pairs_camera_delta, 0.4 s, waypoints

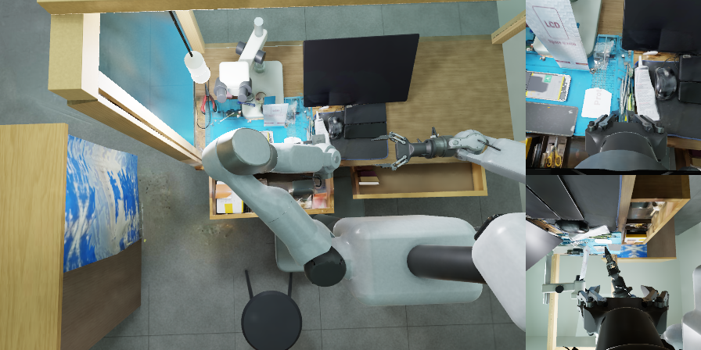R 392 -81 993, -98 5 17, 4 99 -10, 89. L 192 -109 1119, 2 -25 97, 99 -13 -5, 18. Camera 1164, 0 -10 -100

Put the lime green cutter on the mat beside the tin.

R: position x=+0 y=+0 z=+0 rotation rx=+0.0 ry=+0.0 rz=+0.1 | L: position x=+23 y=-1 z=+0 rotation rx=+0.9 ry=+1.1 rz=-0.5 grip=+1
